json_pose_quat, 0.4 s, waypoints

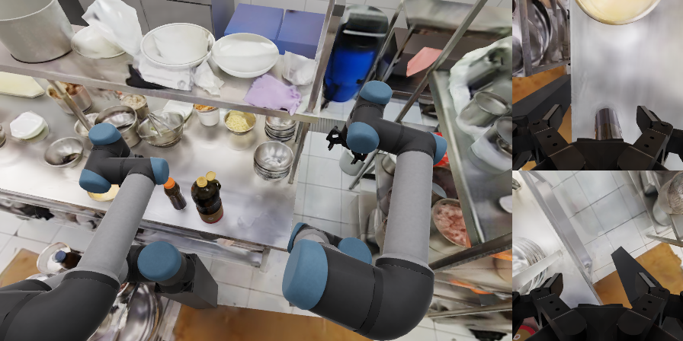R 332 -309 315, 2 0 -100, -66 -75 -1, 85. L 290 439 196, 0 0 -100, 98 -20 0, 85. Camera -192 32 1047, 53 -3 -85, -3 -100 2
{"right": {"position": [0.332, -0.309, 0.315], "rotation": [0.004, -0.935, 0.354, -0.007], "gripper": 0.085}, "left": {"position": [0.290, 0.439, 0.196], "rotation": [0.000, 0.775, 0.632, -0.001], "gripper": 0.085}}

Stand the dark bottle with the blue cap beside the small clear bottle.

{"left": {"position": [0.218, 0.599, 0.176], "rotation": [0.001, 0.782, 0.623, 0.001]}}
